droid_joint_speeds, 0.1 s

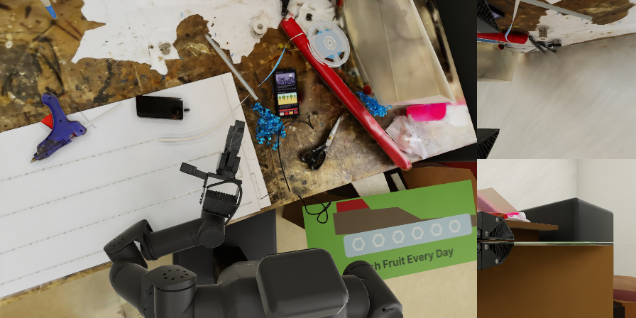R joints 62 -14 -6 -57 -137 15 88, -122 -530 -94, 81 -59 0, -1 0 -100, 4. L joints -8 35 -62 -138 87 -53 28, 443 60 197, 97 -23 0, 0 0 100, 108. Camera 299 200 1066, 3 -16 -99, 0 -99 16

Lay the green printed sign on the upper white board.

[0.24, 0.71, -0.04, -1.09, -0.12, -0.79, -0.45, 1.00, 0.00, 0.00, 0.00, 0.00, 0.00, 0.00, 0.00, 0.00]
